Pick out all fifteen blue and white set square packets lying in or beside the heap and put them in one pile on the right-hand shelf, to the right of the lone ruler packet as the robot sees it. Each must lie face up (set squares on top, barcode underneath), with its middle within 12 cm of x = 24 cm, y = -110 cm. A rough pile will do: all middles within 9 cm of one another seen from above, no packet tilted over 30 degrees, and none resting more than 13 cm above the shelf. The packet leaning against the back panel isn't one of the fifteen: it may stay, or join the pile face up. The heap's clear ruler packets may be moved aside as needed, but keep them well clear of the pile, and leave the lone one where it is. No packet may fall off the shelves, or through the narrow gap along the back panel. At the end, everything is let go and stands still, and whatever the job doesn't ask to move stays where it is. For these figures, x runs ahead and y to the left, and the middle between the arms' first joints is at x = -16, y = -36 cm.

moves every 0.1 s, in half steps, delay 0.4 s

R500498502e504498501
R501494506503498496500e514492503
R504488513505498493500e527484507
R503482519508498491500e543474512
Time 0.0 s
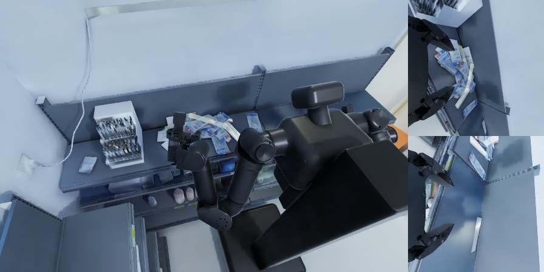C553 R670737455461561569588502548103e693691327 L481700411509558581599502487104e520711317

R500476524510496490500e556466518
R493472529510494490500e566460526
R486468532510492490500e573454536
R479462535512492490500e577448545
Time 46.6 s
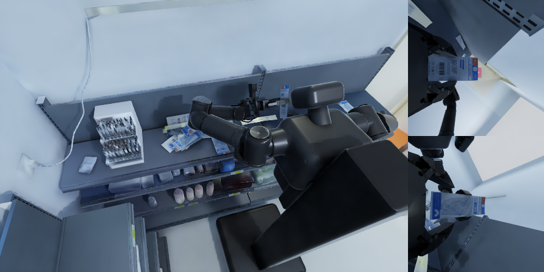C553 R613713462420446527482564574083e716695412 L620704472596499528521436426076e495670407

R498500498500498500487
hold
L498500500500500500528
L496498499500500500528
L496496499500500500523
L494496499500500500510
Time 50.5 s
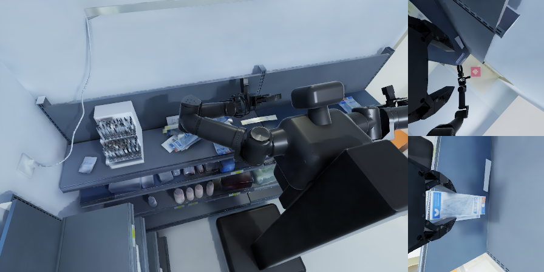C553 R752743484482578560595499530076e734637387 L606693469596499528521436426103e486662396

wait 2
L494504499504500503500e498496498
L474516499510502512500e492484490
L441532501516504525500e484466477
L403548507521504538500e478452464
L368556511526504547500e473444448
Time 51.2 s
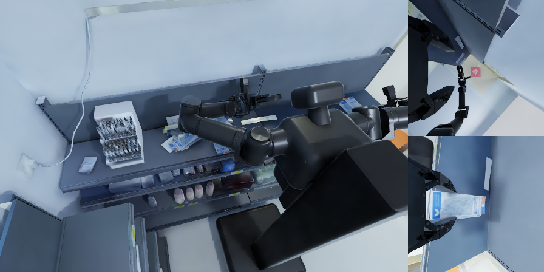C553 R752743484482578560595499530076e734637387 L606693468596500528521436426103e485660395

L335562513526502556500e473442436
L304562513524498559500e473446424
L281558507518496560500e477454416
L269554498512492557500e479468413
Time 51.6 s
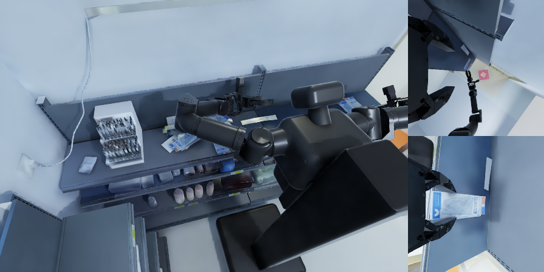C553 R752743484482578560595498530076e734637387 L585706467594524524532457415103e481652387

L268546490508488554500e484482412
L280540480503486549500e487496416
L303532474501486541500e491506427
L332528472500486533500e495514440
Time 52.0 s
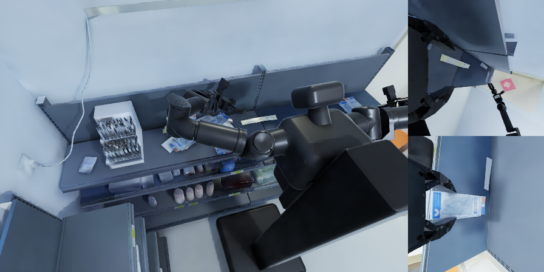C553 R752743484482578560595498530076e734637387 L548719466579555527544480412103e477646374

L367524472497488526500e496518453
L406516479497490518500e498518467
L445506490501494508500e499512482
L476502496e499504492
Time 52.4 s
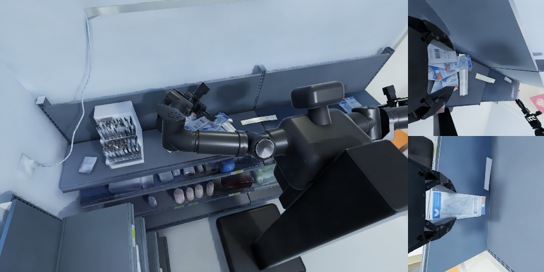C553 R752743484482578560595498530076e734637387 L508728459556577532554496416103e475645360

L494498501
hold
hold
hold
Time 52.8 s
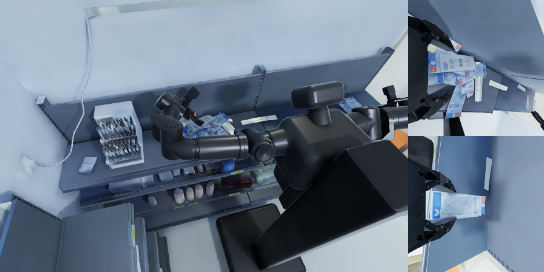C553 R752743484482578560595498530076e734637387 L495731456548581533558499419103e475648355

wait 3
L495510507494498501483
L492518511490496500482
R501502506 L488528510485498503485
R502506511 L491534506484496501493
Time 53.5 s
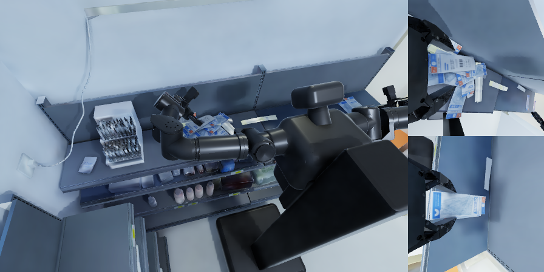C553 R752743484482578560595498530076e734637387 L495731456548581533559498419102e475646357

R500508512 L490534510484496501500
R500508510 L491530506486498501500
R501510516 L495530503490500500500
R502514523 L498530502
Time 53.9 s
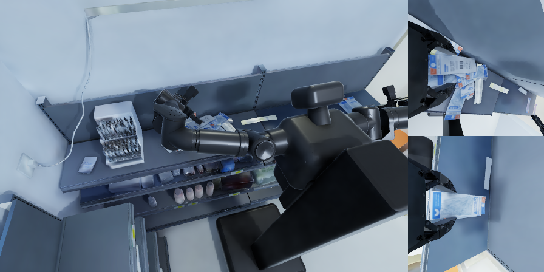C553 R753744486482578560595498530076e734638388 L494734459547584528561492421085e476641365

R499516526 L498534502
R498514522 L497530504
R498514522 L500524500
R500514522 L500520498
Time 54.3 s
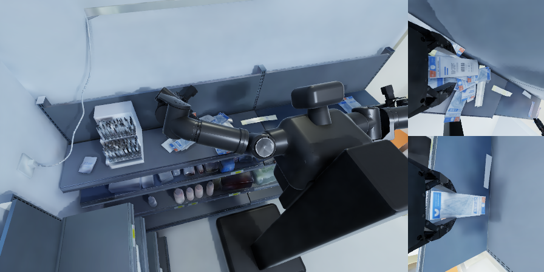C553 R753746489483578560595498530076e734640390 L493739460547585524562488422085e477640372

R500516524 L500516498
R500514522 L500516500
R500516522 L500514500
R500518522 L500514498
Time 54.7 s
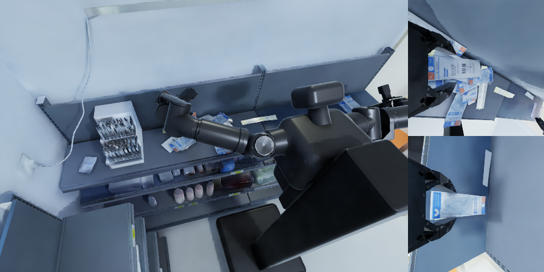C553 R753749494483578560595498530076e734645395 L493744461547585523562487422085e478642375

R498520520 L500512498
R497522514 L500510498
R499524508 L500508500
R500522502 L502502498500500502494
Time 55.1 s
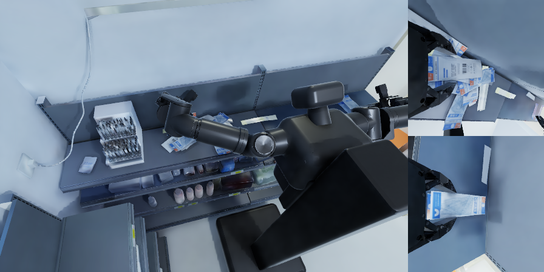C553 R754752498483578560595498530076e734649398 L493746461547585523562487422085e478643376

R498520498 L505498497500500502494
R499510496500500500528 L505496493500500500478
R499502496500500500528 L501498492500498500480
R501498496500500500524 L499500494498498500485
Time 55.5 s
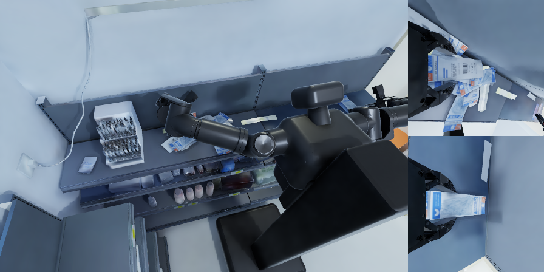C553 R754756501483578560595498530076e733652401 L493747461547585524562488422084e478643376

R498498498500500502511 L499500496498500500487
R498490498 L498492498500500500487
R498482498 L498484500500500500487
R497466495 L499468496
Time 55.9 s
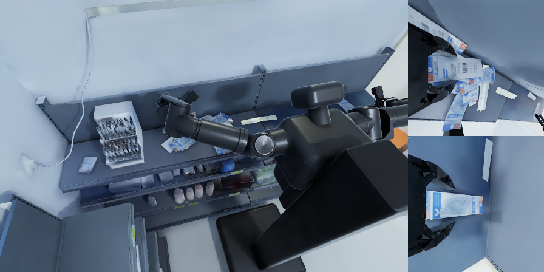C553 R754757500483578561595498530101e733653402 L494747460547585524562488422076e478642375

R493458495 L499458492
R493448482 L503448482
R491446472 L507444473
R491446460 L511440461
